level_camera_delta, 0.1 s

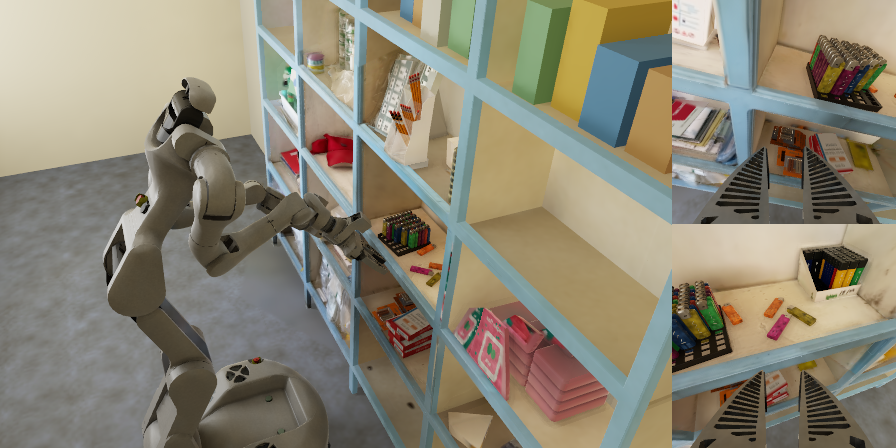R 151 1228 1556, 71 70 5, 8 -1 -100, 45. L 28 1277 1767, 72 65 24, 47 -21 -86, 45. Base. Camera 1269, 0 56 83, 100 0 0

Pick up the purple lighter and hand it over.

R509494504500501499502 L503494500500500499501 B500500500
